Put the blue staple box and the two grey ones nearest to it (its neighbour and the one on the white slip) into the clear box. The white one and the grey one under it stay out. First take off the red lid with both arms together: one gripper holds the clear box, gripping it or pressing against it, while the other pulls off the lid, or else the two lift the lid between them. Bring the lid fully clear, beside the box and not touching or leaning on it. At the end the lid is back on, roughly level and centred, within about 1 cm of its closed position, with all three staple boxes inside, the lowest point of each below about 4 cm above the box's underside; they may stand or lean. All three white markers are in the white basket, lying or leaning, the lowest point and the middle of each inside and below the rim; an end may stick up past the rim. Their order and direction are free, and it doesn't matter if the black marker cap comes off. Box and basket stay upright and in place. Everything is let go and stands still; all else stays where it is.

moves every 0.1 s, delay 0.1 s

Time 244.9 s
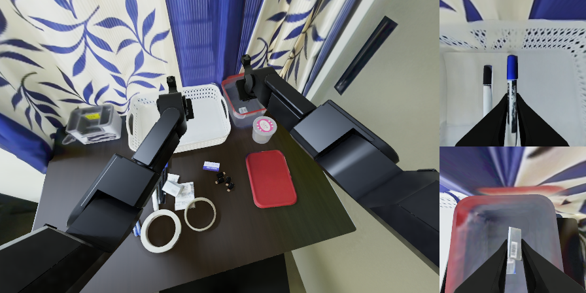C560 R520628379485584552596499529022e571580290 L460631355489586550598501520015e431600265

R495507496 L505504499
R495507496 L505504499
R495506496 L503502499
R495503497
R497502498
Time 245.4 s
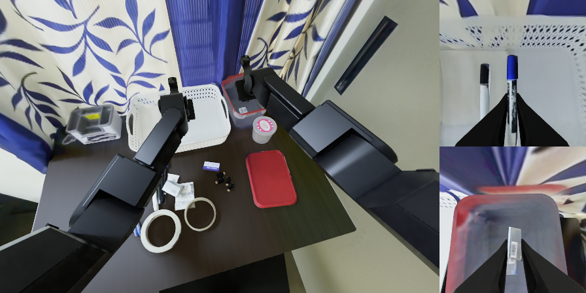C560 R519628379485584551596499529022e570580290 L461632355490586549598500520015e431600265

R499502498
R500502498
R500502498
hold
hold
hold
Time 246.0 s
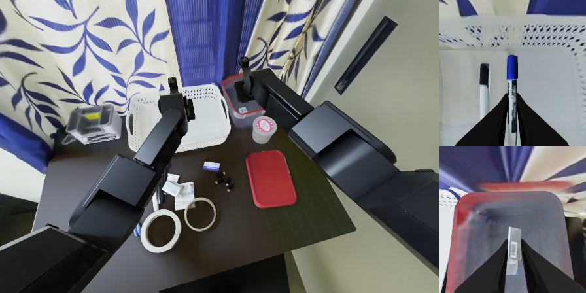C560 R519629378485585551595499530022e570581290 L461632355490587549598500520015e431600265

hold
R499504500 L501503500
R499509500 L500507500
R499513498 L500510499
R499512497 L499510498
R499510498 L499510497
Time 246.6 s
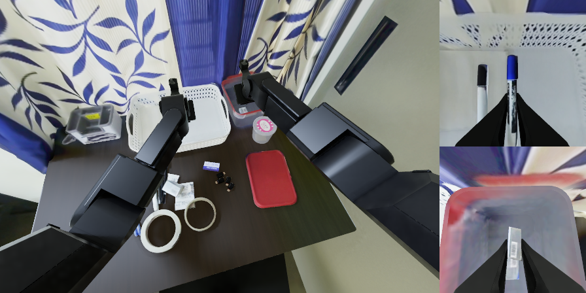C560 R519632378485585551595499530022e569581290 L461634356490586550598500520015e432600265

R499505500 L500507497
R499504499501500500490 L500507497
R498504500 L500508497
R498507498 L500509496
R499506499 L499509496498499500500
